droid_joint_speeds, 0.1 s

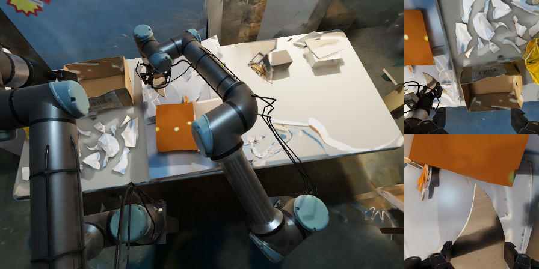R joints 121 -30 36 -94 -90 11, 661 250 113, -2 -1 -100, -35 94 -1, 72. L joints 99 -114 104 -109 -95 7, 408 473 478, 49 -1 -87, 0 100 -1, 88. Camera -32 53 1023, 40 -1 -92, -5 -100 -2

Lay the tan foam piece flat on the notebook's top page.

[0.00, 0.00, 0.01, -0.01, 0.00, 0.00, 0.32, 0.00, 0.00, 0.00, 0.00, 0.00, 0.00, 0.00]
